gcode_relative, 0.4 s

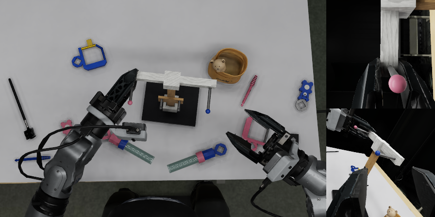R 221 -141 257, 57 81 9, 68 -54 49, 50. L 316 53 254, 80 -60 1, 0 -2 -100, 18. Camera 109 0 1028, 18 0 -98, -1 -100 0

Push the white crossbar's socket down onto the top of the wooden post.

T1 G91 G1 X0.0 Y0.0 Z0.0 A0.0 B0.0 C0.0 S50.5
T2 G91 G1 X0.0 Y0.6 Z-9.3 A0.0 B0.0 C0.0 S0.0
